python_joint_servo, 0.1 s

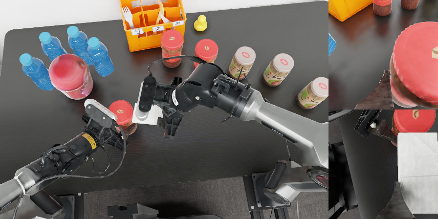R joints 53 84 -74 8 63 -27, 187 -16 207, 9 34 -94, 97 -24 1, 49. L joints -43 65 -17 0 -9 -2, 216 100 112, 56 -55 -62, -70 -72 1, 68. Camera -46 -5 895, 34 -2 -94, -11 -99 -1
right.servo_j([0.923, 1.471, -1.285, 0.143, 1.108, -0.463])
right.gripper.move(0.049)
left.servo_j([-0.750, 1.139, -0.297, -0.007, -0.149, -0.038])
left.gripper.move(0.068)

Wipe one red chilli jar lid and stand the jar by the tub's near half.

right.servo_j([0.923, 1.471, -1.285, 0.144, 1.108, -0.464])
right.gripper.move(0.034)
left.servo_j([-0.755, 1.145, -0.298, -0.051, -0.158, 0.002])
left.gripper.move(0.052)
